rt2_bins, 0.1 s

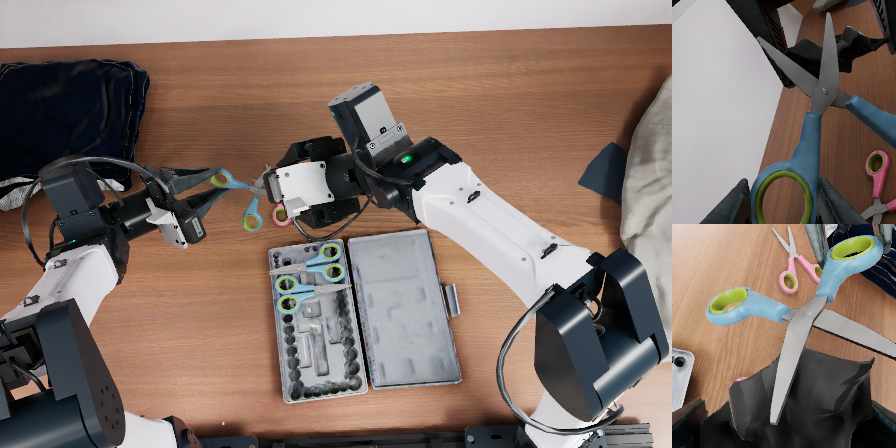R 357 84 180, 17 72 -67, 87 20 44, 68. L 369 189 187, 45 -88 -14, -62 -20 -75, 30. Camera 29 33 896, 36 -1 -93, -4 -100 0

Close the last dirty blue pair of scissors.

0 128 123 132 128 128 128 178 128 128 128 128 128 128 255
